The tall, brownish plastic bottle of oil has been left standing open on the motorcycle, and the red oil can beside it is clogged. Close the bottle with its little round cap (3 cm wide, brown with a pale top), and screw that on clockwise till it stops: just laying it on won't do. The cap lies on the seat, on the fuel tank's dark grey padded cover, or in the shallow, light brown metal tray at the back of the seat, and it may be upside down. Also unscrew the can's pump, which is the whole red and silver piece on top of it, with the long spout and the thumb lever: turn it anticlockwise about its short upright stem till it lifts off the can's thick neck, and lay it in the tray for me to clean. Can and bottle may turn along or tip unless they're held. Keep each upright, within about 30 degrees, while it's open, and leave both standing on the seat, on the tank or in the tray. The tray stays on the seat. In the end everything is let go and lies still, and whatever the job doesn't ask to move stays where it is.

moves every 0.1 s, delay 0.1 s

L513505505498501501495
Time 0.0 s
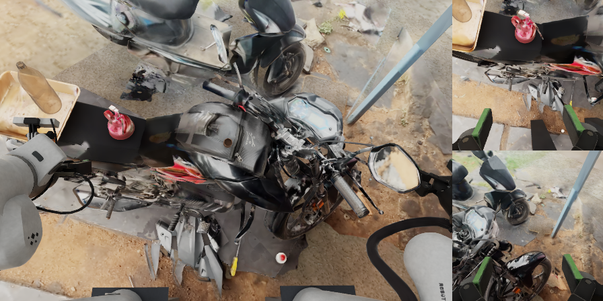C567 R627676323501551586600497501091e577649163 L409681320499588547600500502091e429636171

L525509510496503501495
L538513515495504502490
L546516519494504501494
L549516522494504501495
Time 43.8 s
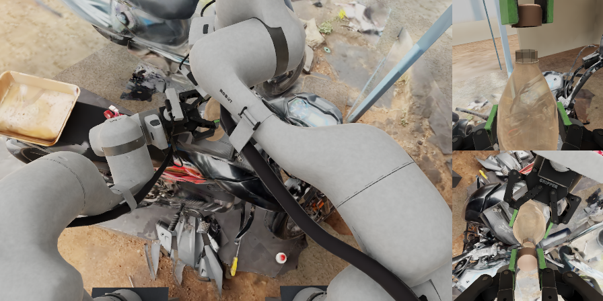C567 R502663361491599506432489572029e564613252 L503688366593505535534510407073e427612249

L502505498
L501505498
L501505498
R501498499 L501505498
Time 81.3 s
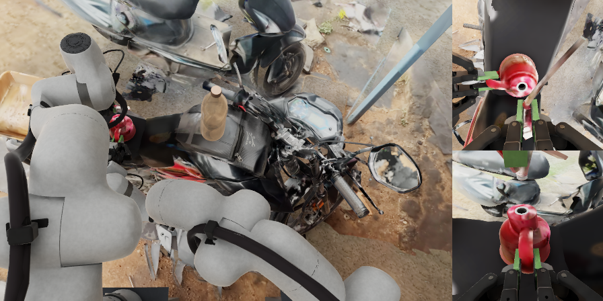C567 R410754373503537593600507494019e508676277 L409729387492599510493490599013e441622271

L465501507509506498490
L467500507510506497490
L470500509512507496490
L468499511514508495490
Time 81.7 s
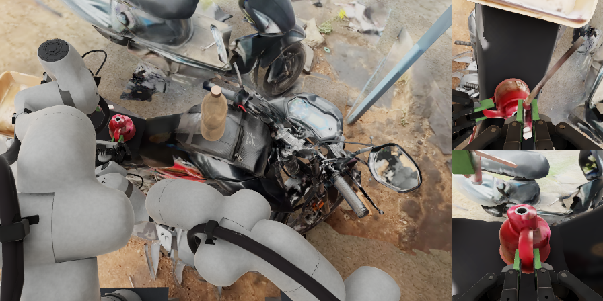C567 R410754373503537593600507494019e508676277 L395729389490598517498482598013e438622272

L476499509511506495490
R500501500500500500523 L472498508511506496490
R500501500500500500523 L470496510512506496490
R500501500500500500523 L465497512514507496490
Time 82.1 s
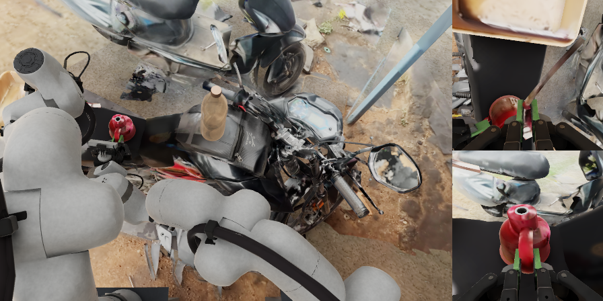C567 R410754373503537593600507494024e508676277 L384730391493596527503474596013e433623274

R501502499499500500511 L473497509511505497490
R501503498 L470500509511505498490
R501503498 L469501511512506498490
R501503498 L465502514513506498490
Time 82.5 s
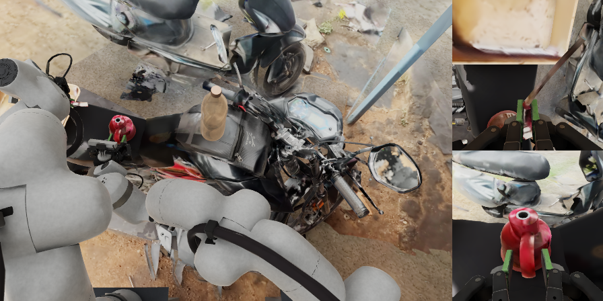C567 R410753373503537593600507494042e508676277 L374730392497593536508464593013e428623275

R501503498 L458507514513506498490
R501503498 L454511516512505499490
R502503498 L456515517511504500490
R502501493 L456523519509504501490
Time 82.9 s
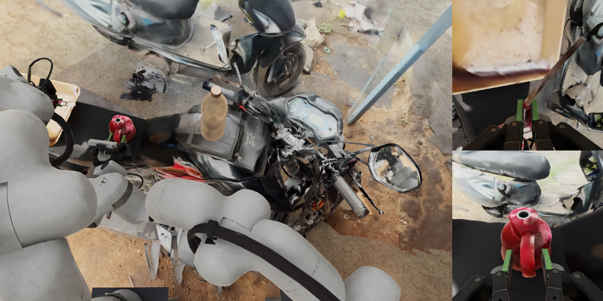C567 R409753373503537593600507494042e508676277 L363730393503588547512453588013e422624277

R502498487 L457528520509504501490
R502496485 L462529520508503501490
R503490480 L461532520507503500490
R504483476 L461534520507503499490
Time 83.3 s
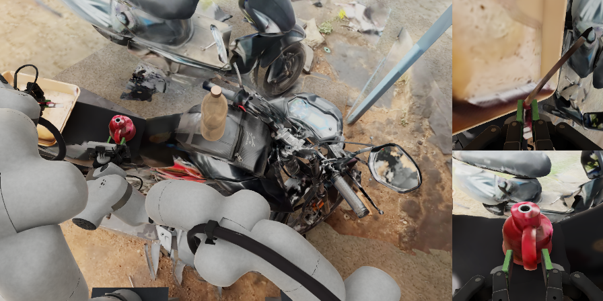C567 R409754371502538592600507495042e508675277 L351735395504585553516447583013e416629282

R506482479 L470527519506503499490
R507478475501502500526 L472529518505502499490
R509477473501503500526 L475530517505502499490
R510475469501503500540 L479532516504501499490e479528520
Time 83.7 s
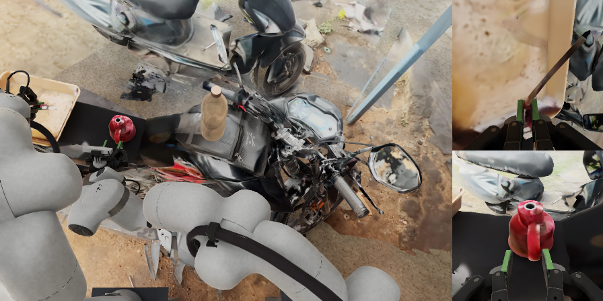C567 R407751366500538592600506497051e508672275 L342742397505583556518444581013e410634287

R511472466501503500533 L480535515503501499490
R512477474501503501522 L485533514
R513484482500504501508 L488530513
R514490491500504501500 L492522512
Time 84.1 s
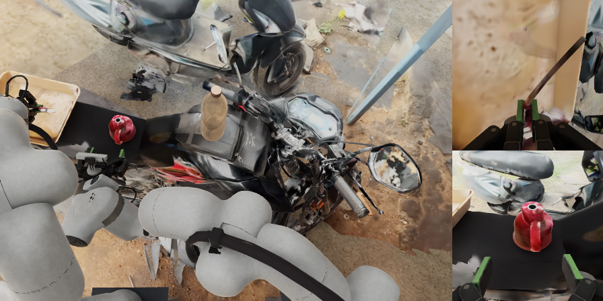C567 R406745359500538593600506497091e509666273 L337749399506582557518443580013e406639291

R513495496500504501500 L495516511503500500490
R512497497500504501500 L496510510503500500490
R512497497500504501500 L496508508503500500490
R510495498 L496508507503499500521
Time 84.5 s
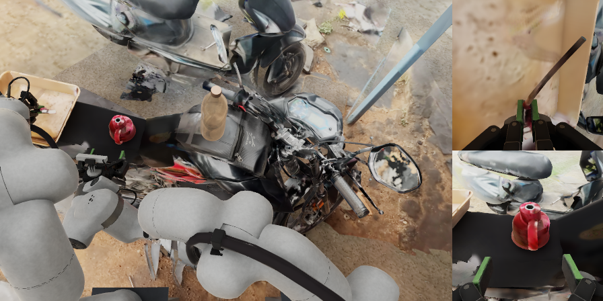C567 R407745357501538592600507496091e509664272 L337752400506582557519443580013e405642292

R506494498 L496509507503499499521
R503495499 L496509506502499499521
R501497499 L497508505501499500510
L498505503
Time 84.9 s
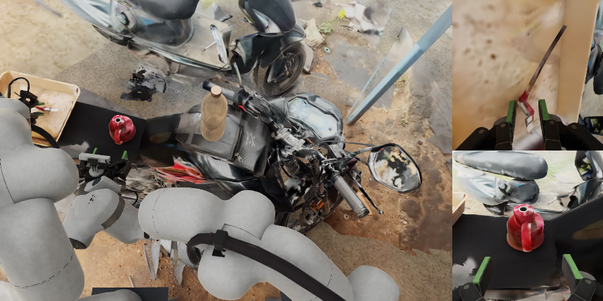C567 R410743357503538592600507494091e510662271 L336753401507581558518441579034e404643293

R498501499 L499501502
R498502499
R498501500 L500497499
R498501501 L500498498
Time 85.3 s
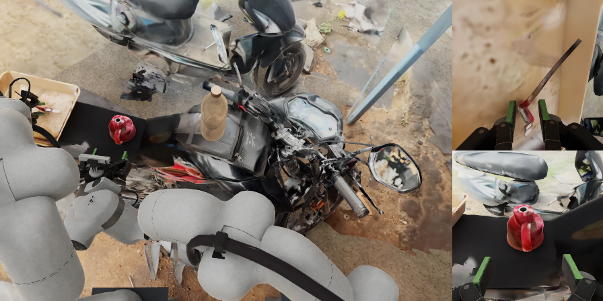C567 R410743357503538593600507494091e510661271 L336754402506581559518441579034e404644294

R499501501 L501498498
R499501501 L501498498
R499501501 L500493494
R499501501 L500488490
R499501501 L501481486
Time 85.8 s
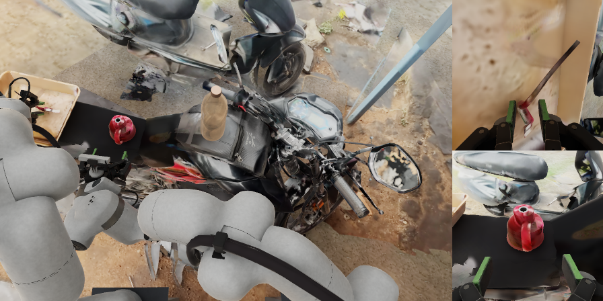C567 R410743357503538593600507494091e510661271 L335754402506581559518441579034e404644294

R499501501 L501475482
R499501501 L503465479499501499517
R499501501 L505458476499501499517
R499501501 L508453475498502499536
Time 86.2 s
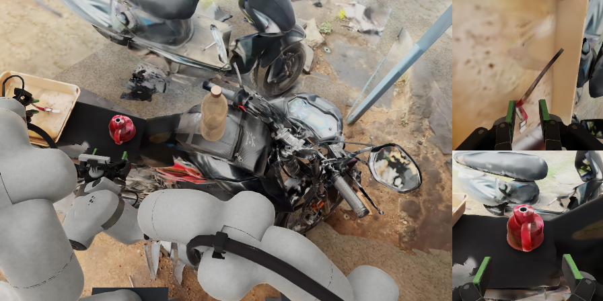C567 R410743357503538593600507494091e510661271 L333748401504579561518440578042e404641292

R499501501 L512454476497502498522
R499501501 L514460477496502497518
R499501501 L514474480496501497500
R499501501 L513480481496501497520
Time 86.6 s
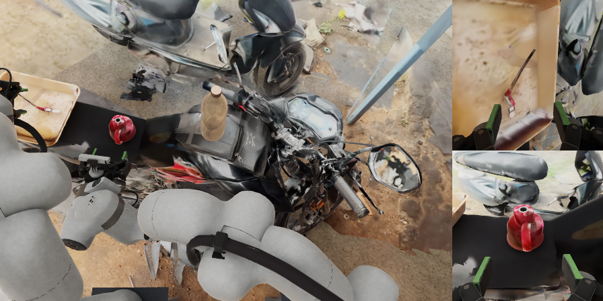C567 R410743357503538593600507494091e510661271 L332735398504578562519439577070e406635286

R499501501 L512485482495501497520
R498501501 L511486483495501497520
L511485484495501497505
L511486484496501497500
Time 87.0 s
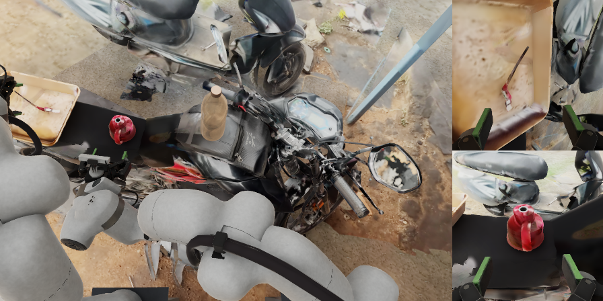C567 R410743357503538593600507494091e510661271 L332730397504579562519439577090e407632283

L511488484496501498500
L511489484496501498500
L511490484496501498500
L511490484496501497500
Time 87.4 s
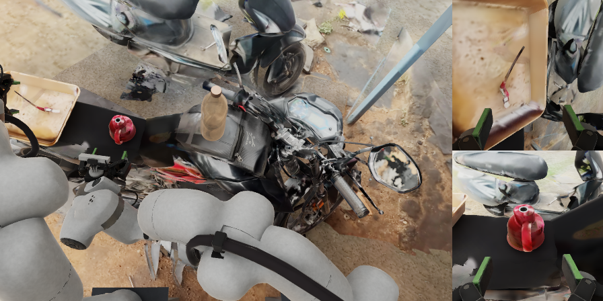C567 R410744357503538593600508493091e510662271 L332726396504578562519439577090e407630282

L511493485496501497500
L511495485496501497500
L510498486495501498500
L510499486495501498500
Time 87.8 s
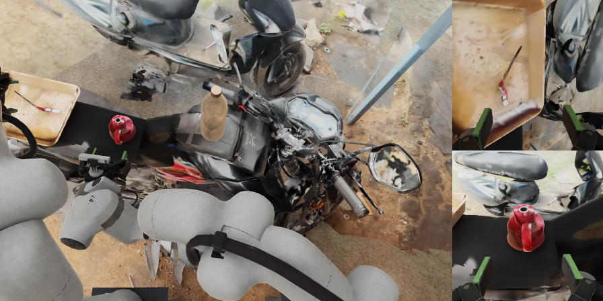C567 R409744357503538593600508493091e509662271 L332724396504578562519438576090e407629281

L510499487495501498500
L510499487496501498500
L509498489497501498500
L507498492
